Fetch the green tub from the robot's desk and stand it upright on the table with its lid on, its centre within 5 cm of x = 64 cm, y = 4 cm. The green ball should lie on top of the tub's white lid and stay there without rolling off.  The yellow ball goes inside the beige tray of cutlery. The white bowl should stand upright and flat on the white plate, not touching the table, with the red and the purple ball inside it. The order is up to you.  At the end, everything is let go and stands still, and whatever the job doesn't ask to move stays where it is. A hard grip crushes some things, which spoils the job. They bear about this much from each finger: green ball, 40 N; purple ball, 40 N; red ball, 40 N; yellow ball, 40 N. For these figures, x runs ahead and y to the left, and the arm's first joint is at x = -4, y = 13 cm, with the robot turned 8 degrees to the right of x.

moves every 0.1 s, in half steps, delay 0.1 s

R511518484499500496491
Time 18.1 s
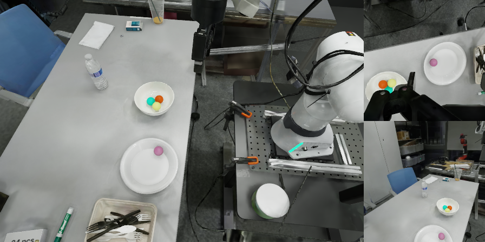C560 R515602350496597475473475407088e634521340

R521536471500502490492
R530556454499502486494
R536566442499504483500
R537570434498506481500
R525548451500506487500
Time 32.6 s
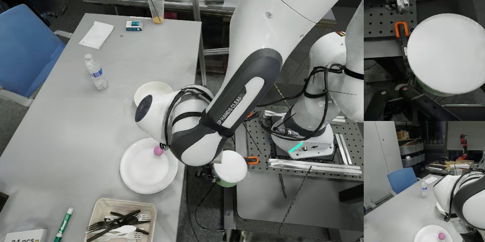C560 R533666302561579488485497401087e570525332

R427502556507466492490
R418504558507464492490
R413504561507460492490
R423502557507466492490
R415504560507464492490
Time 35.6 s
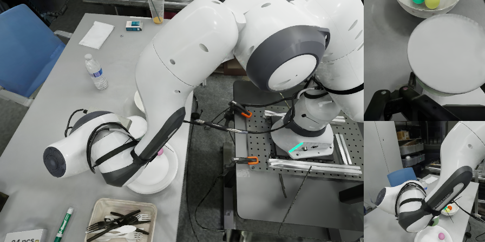C560 R455677335523579557594497466087e536558325

R402522570511460501490
R402532570510468503490
R414550566510480503490
R426560562510490503490
R439562555511496501490
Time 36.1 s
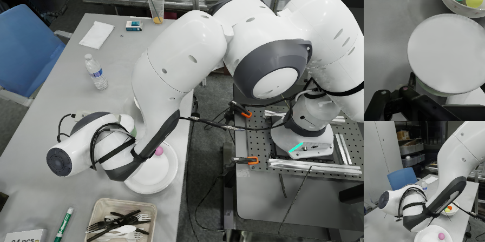C560 R443683340510579560599498486087e533564325

R448550550512498503490
R452542546511498504490
R457530543511498504490
R460522543511498504490
R463516544511498504490
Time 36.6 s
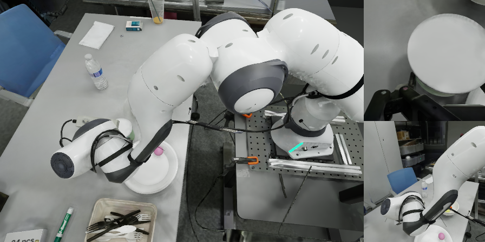C560 R438694342510579560599497487087e529574325

R467512543511498504490
R470510543511498504490
R473510543510498503490
R476510544510498503490
R476510544510498503490
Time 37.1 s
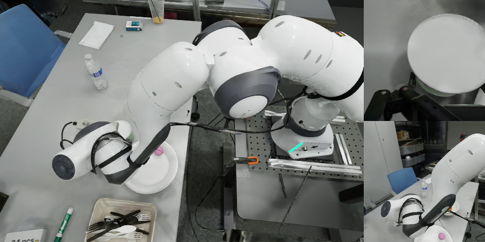C560 R437698342510579560599498487087e528578325

R477508543511498504490
R477506543511498501490
R480504543511498501490
R480504543511498501490
R483502543511498501490
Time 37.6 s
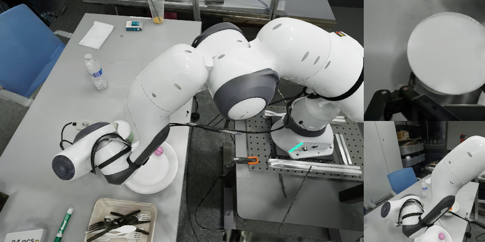C560 R436698342509579560599498487086e527579325

R483502543511498501490
R483502543511498501490
R483502543511498501490
R483502543511498501490
R483502543511498501490
R485502537510500503490
R491502524506500501490
R497502512
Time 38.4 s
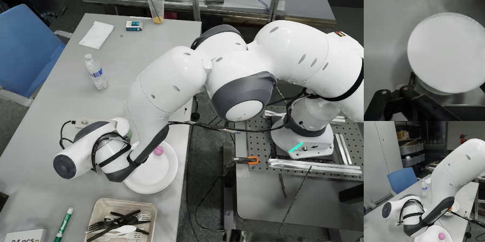C560 R434699346508577563599499488086e527581325

R501500504
R502500503
R502500503
R502500503
R502500503
R502500503
R502500503
R502500503
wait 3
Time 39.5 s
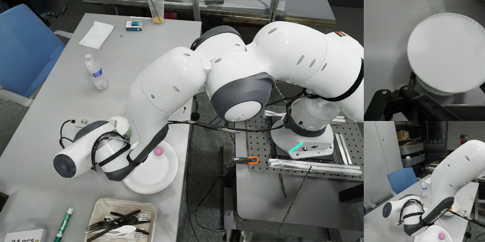C560 R434699348508576564599499489086e527582326

hold
R503500498
R503500498
R503500498500502500514
R503500498
R502500496
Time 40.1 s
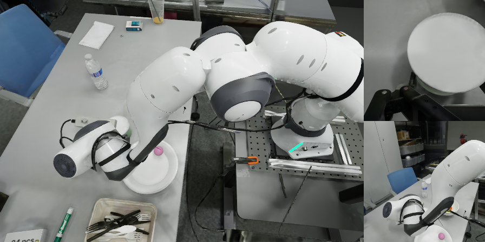C560 R434699348508576564599499488087e527582326

R502502496
R501500494
R501500494
R501500494
R501500494
R501500494
R501500494
R499486478
R495472464
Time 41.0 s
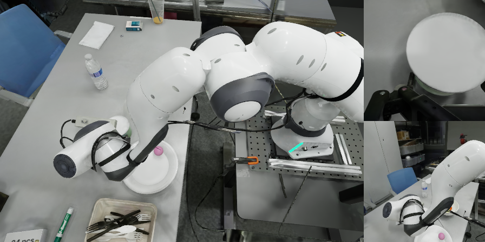C560 R434699348509576564599499488088e527581326

R495446454494504502500
R494424449488506504500
R502400463474512505500
R511384479464518505500
R528396507459522506463
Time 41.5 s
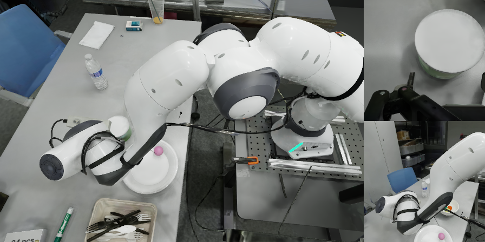C560 R431689340508580559599501485088e528577326

R542414528461524505463
R552446535469532509467
R554470531476538511477
R556488527483544513488
R555496526487548515500
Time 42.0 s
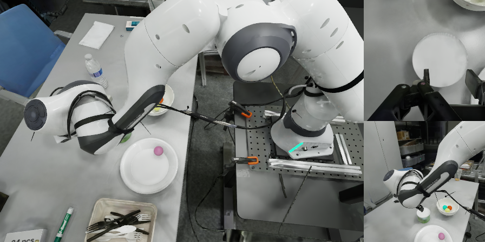C560 R434676347513590542594502465052e532563336

R556498530488548517500
R555496539488550517500
R556494547488552517500
R556492553489552519500
R556492553489552519500
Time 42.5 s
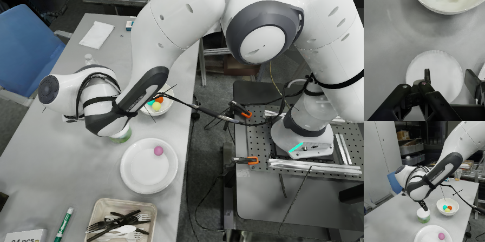C560 R440677355517593532579507439052e534558341

R557492552489552519500
R559492551489554519500
R558492549489554519500
R558490549489554519500
R558490549489554519500
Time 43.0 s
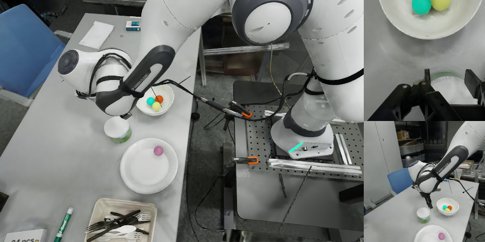C560 R447678366517596521555509417052e538552347

R558490549491554517500
R557490552492554519500
R556490550492554519500
R556490550492554519500
R556488550492554519500
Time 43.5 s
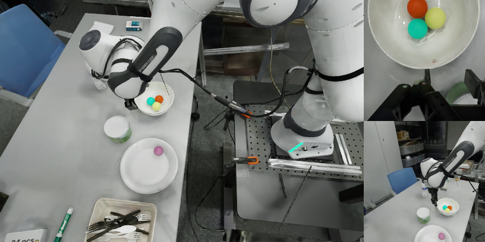C560 R454679376513598512525508404052e543547352

R555488551492554519500
R545486536494540515500
R542486531494538512500
R538486526494534512500
R537486525495534514500
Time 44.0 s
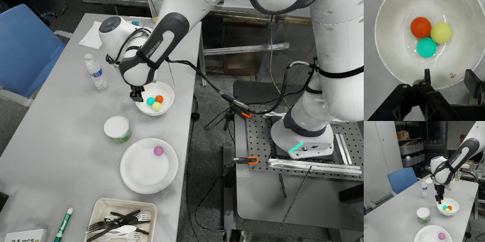C560 R460679385508600504499505400052e547544356

R531486521497528512500
R531486521497526510500
R529486518497522510500
R526486518497522510500
R526486518497522510500
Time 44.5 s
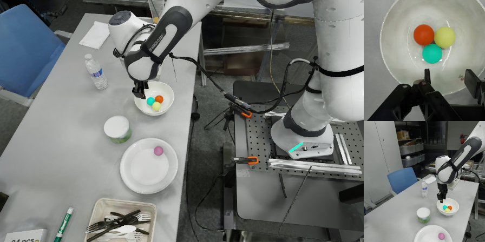C560 R463679388505600501486502401052e549542358

R527486519497522510500
R526486518499520508500
R523486513500516507500
R520486507500512507500
R518486504500510507500
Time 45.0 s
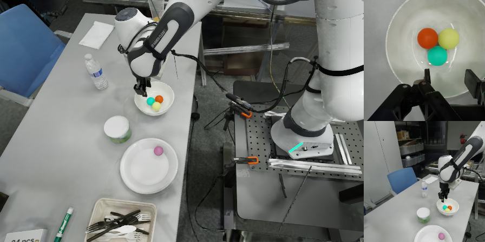C560 R464679391503600500478500402052e550541359

R517486502499508506500
R517486502501508504500
R515486503501506504500
R515486503501506504500
R515486503501506504500
R515486503501506504500
R515486503501506504500
R515486503501506504500
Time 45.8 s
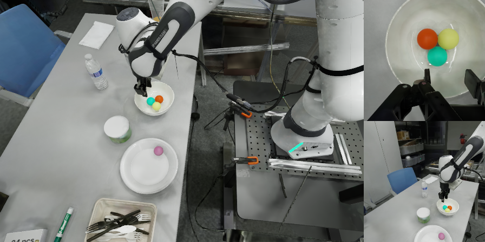C560 R465679391502600500476500403052e551541359

R511490501
R507494500
R503498498
hold
hold
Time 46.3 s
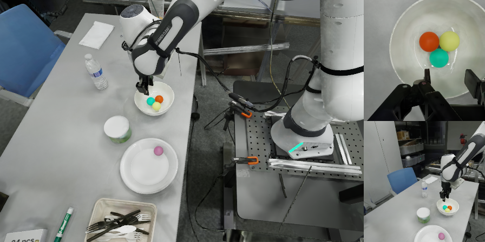C560 R467677392500600500475500403052e552539358

hold
hold
R496522501
R494544502
R494572505
R492590506
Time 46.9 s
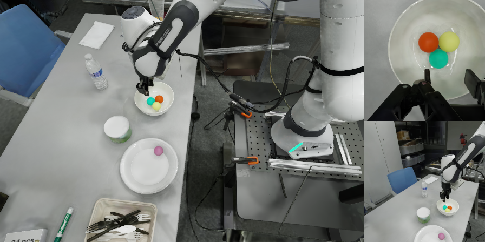C560 R467679391500600500474500403052e552539358

R489594509
R486574508
R482562509
R479550509
R479546509
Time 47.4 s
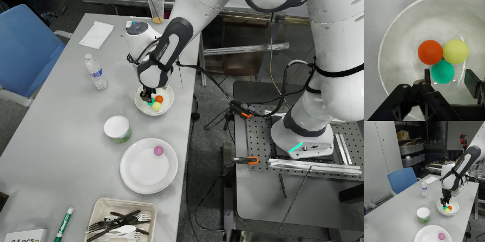C560 R468691391500600500474500403052e546545360

R480542507
R480538507
R482536506
R482536506
R482536506
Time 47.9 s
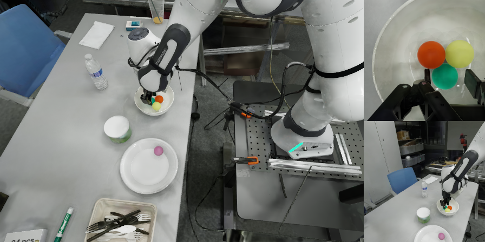C560 R468696391500600500474500404052e544548361

R482536506
R482530506
R482526506
R484520505
R484518505
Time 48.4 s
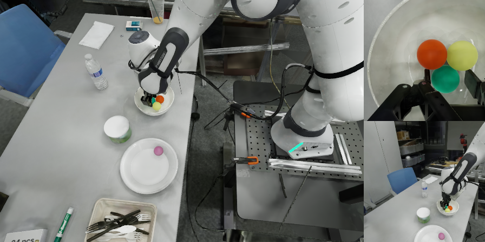C560 R468699392500600500474500404052e543550361

R484516505
R484516505
R484516505
R485516504
R485516504
R488516504
R490514503
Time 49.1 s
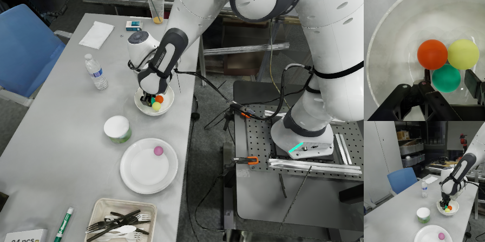C560 R467699392500600500474500404052e542551361

R490512503
R491510502
R494508502
R497504500
hold
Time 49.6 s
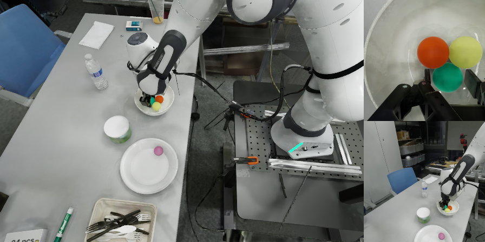C560 R466700392500600500474500404052e541552362

hold
hold
R499500498499498498460
R499500498499498498460
R499502498499498498460
R502502499499498498461
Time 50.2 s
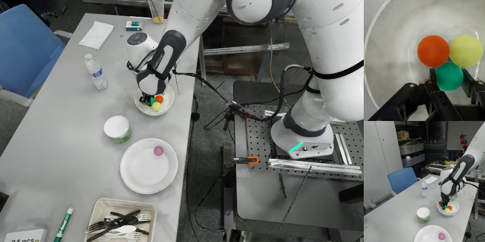C560 R465700392500600501474500404039e541552362

R502502499499498498461
R502502499499498498461
hold
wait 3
R503478498
R503456498
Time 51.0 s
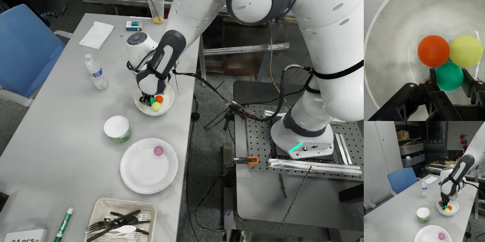C560 R465700392500600500474500403039e542552362

R502412496
R502372493
R489358473500494500490
R481358452500486500490
R472398431499478498490
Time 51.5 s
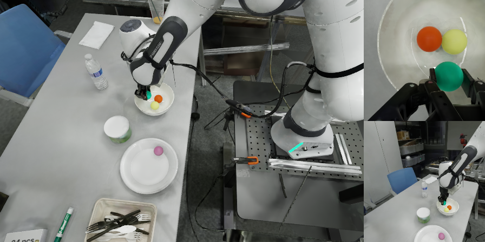C560 R462687392500600500476500403039e545546360

R468438419500472497490
R461468419500468497490
R456486426503468498490
R450492432503468498490
R446496436504468499490
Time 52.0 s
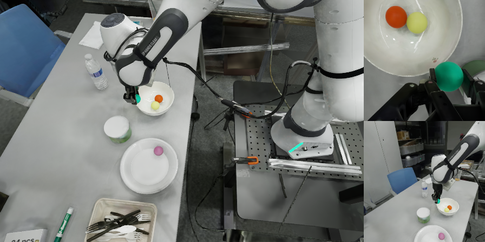C560 R452675374499600498495498400039e547542354

R460500460504476499490
R458502459506476498490
R454500457506472498490
R446498446506470498490
R457498460504476499490
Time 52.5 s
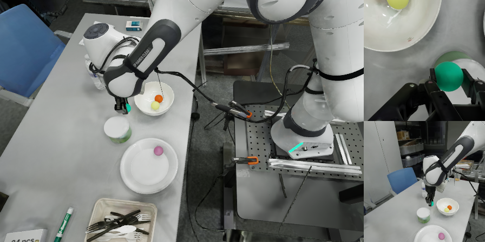C560 R445675364500600498510498400039e544545351

R457506460504478499490
R459512466506478498490
R460514468506478498490
R470510480506484498490
R480518493504490499490
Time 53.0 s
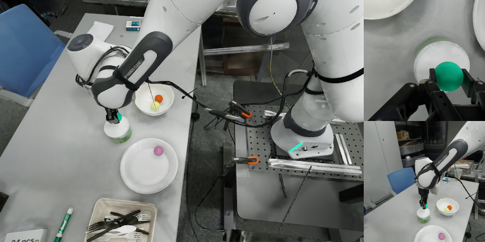C560 R437677353500600497524497403039e540551349

R488524504504496499490
R494528509506498501490
R494528509506498501490
R492522509506498501490
R489518509507498502490
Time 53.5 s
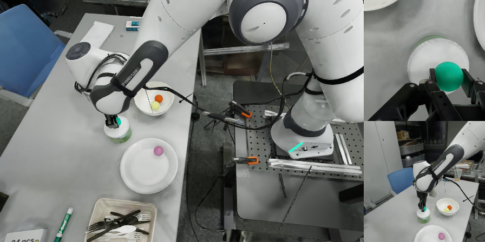C560 R437682352502600497525497403039e537554348

R487516510505498504490
R489516509505498504490
R490516510506498505490
R490512510506498505490
R490506510506498505490
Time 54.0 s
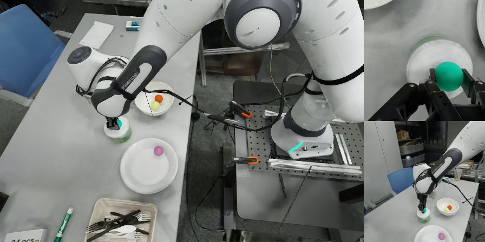C560 R436685352502600497525497403039e536556349

R492500509505498504490
R492498509505498504490
R492496509505498504490
R492498509505498504490
R492498509507498502490
R493498510507498502490
R494498509507498502490
R494498509507498502490
R494498509507498502490
R494498509507498502490
R494498509505498504490
R494498509505498504490
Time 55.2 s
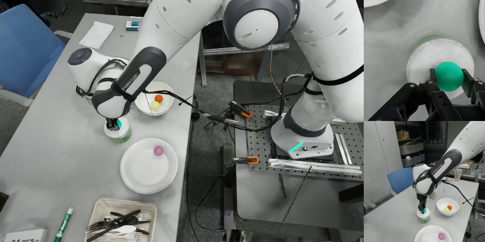C560 R436686352502600497526497403039e535557349

R495498506
R495498506
R495498506
R496500505
hold
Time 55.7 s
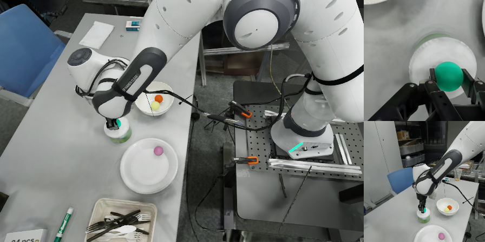C560 R435685353500600499527499404039e535557349

hold
hold
hold
hold
hold
hold
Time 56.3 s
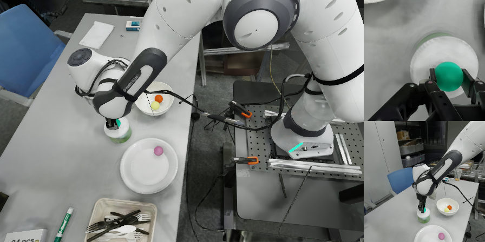C560 R435686353500600499527499404039e535557349

hold
hold
hold
R503498500500500500515
R503498500500500500515
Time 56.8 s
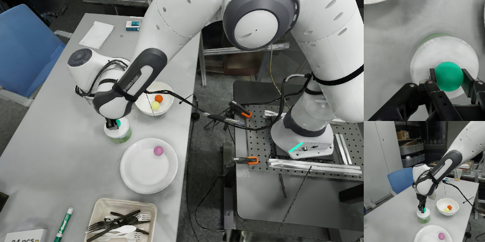C560 R435686353500600500526500403039e535557349

R503498500500500500515
R503498500500500500510
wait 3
R503496500
R503496500
R503496500
R503496500
R502472499
R502450499
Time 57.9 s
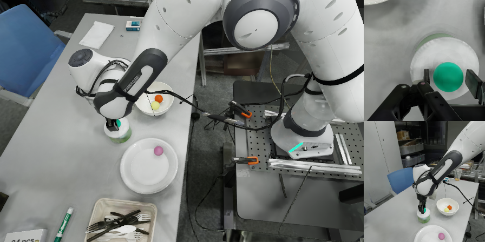C560 R435686354500600500526500403054e536556349

R509424506502498499500
R521406511500496497500
R548424529499480496500
R570450545499464496500
R587482557498454494500
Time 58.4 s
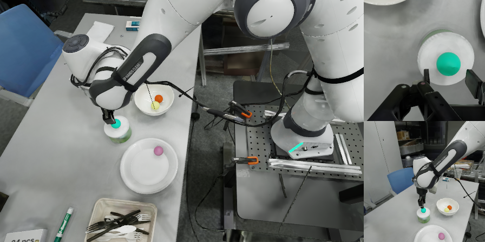C560 R435674356498600501529501404054e540550349

R595502561498450494500
R572506545498458497500
R569506540497458500500
R566502540498456501500
R556500533498460501500
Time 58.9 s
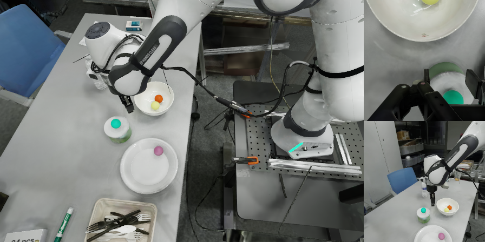C560 R449675368501600501552500415054e547543355

R560498539498458501500
R564498544498456501500
R554498537498462501500
R552498538498464501500
R546496533498466501500
